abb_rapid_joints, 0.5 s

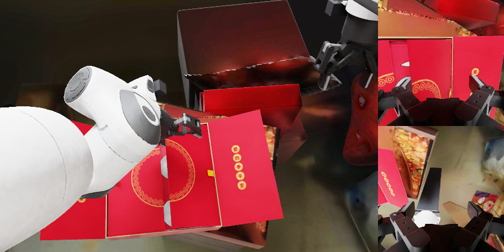R joints -6 0 -4 -115 -3 92 -58, 437 -341 294, -40 2 -92, 5 -100 -5, 85. L joints -7 -6 -19 -152 -62 149 -19, 392 10 150, 5 -51 -86, 2 -86 51, 85. Camera 83 12 849, 44 -2 -90, -6 -100 0
T_ROB_R: MoveAbsJ [-6.2,0.4,-4.0,-115.2,-2.7,92.1,-57.8], vmax, fine, tool0;
T_ROB_R: g_MoveTo 84.8;
T_ROB_L: MoveAbsJ [-6.9,-5.5,-18.9,-151.6,-62.4,148.5,-18.9], vmax, fine, tool0;
T_ROB_L: g_MoveTo 84.8;

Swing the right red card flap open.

T_ROB_R: g_MoveTo 85.0;
T_ROB_L: MoveAbsJ [-6.7,-8.4,-31.6,-144.7,-32.6,147.3,-60.2], vmax, fine, tool0;
T_ROB_L: g_MoveTo 85.0;
